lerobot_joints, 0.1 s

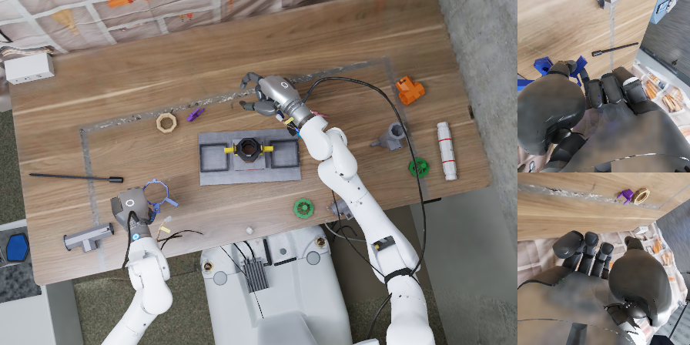R joints -29 -21 -25 -91 -26 -13 23, 703 -25 211, 22 70 -68, -96 27 -3, 35, tips -50 -137 240, -48 -182 239, -11 -127 172, 11 -127 167, 23 -134 139. L joints 62 59 19 -137 74 47 -59, 473 319 148, 3 29 -96, 89 43 16, 8, tips -65 155 216, -66 172 218, -32 148 127, -13 151 125, 2 166 111. Camera 290 20 1384, 16 -3 -99, -21 -98 0
{"right_j1.pos": -29.4, "right_j2.pos": -20.8, "right_j3.pos": -25.0, "right_j4.pos": -90.6, "right_j5.pos": -25.6, "right_j6.pos": -13.4, "right_j7.pos": 23.0, "right_grip.pos": 36, "right_thumb_x.pos": -50.3, "right_thumb_y.pos": -136.6, "right_thumb_z.pos": 239.5, "right_index_x.pos": -48.1, "right_index_y.pos": -181.8, "right_index_z.pos": 239.0, "right_middle_x.pos": -10.8, "right_middle_y.pos": -127.2, "right_middle_z.pos": 172.5, "right_ring_x.pos": 10.7, "right_ring_y.pos": -126.6, "right_ring_z.pos": 166.7, "right_little_x.pos": 22.8, "right_little_y.pos": -133.9, "right_little_z.pos": 139.4, "left_j1.pos": 62.2, "left_j2.pos": 59.0, "left_j3.pos": 18.7, "left_j4.pos": -137.2, "left_j5.pos": 74.3, "left_j6.pos": 47.0, "left_j7.pos": -58.7, "left_grip.pos": 8, "left_thumb_x.pos": -65.1, "left_thumb_y.pos": 154.9, "left_thumb_z.pos": 216.2, "left_index_x.pos": -66.1, "left_index_y.pos": 171.6, "left_index_z.pos": 217.9, "left_middle_x.pos": -32.0, "left_middle_y.pos": 147.9, "left_middle_z.pos": 127.4, "left_ring_x.pos": -13.1, "left_ring_y.pos": 150.7, "left_ring_z.pos": 125.4, "left_little_x.pos": 1.9, "left_little_y.pos": 165.8, "left_little_z.pos": 111.3}

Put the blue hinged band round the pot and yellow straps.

{"right_j1.pos": -32.4, "right_j2.pos": -18.4, "right_j3.pos": -23.0, "right_j4.pos": -93.0, "right_j5.pos": -22.4, "right_j6.pos": -14.0, "right_j7.pos": 22.1, "right_grip.pos": 38, "right_thumb_x.pos": -50.0, "right_thumb_y.pos": -137.1, "right_thumb_z.pos": 239.4, "right_index_x.pos": -47.8, "right_index_y.pos": -181.1, "right_index_z.pos": 238.8, "right_middle_x.pos": -10.8, "right_middle_y.pos": -127.2, "right_middle_z.pos": 172.5, "right_ring_x.pos": 10.7, "right_ring_y.pos": -126.6, "right_ring_z.pos": 166.7, "right_little_x.pos": 22.8, "right_little_y.pos": -133.9, "right_little_z.pos": 139.4, "left_j1.pos": 54.3, "left_j2.pos": 54.2, "left_j3.pos": 25.3, "left_j4.pos": -136.4, "left_j5.pos": 82.1, "left_j6.pos": 47.6, "left_j7.pos": -64.4, "left_grip.pos": 0, "left_thumb_x.pos": -65.1, "left_thumb_y.pos": 154.9, "left_thumb_z.pos": 216.2, "left_index_x.pos": -66.1, "left_index_y.pos": 171.6, "left_index_z.pos": 217.9, "left_middle_x.pos": -32.0, "left_middle_y.pos": 147.9, "left_middle_z.pos": 127.4, "left_ring_x.pos": -13.1, "left_ring_y.pos": 150.7, "left_ring_z.pos": 125.3, "left_little_x.pos": 1.9, "left_little_y.pos": 165.8, "left_little_z.pos": 111.3}
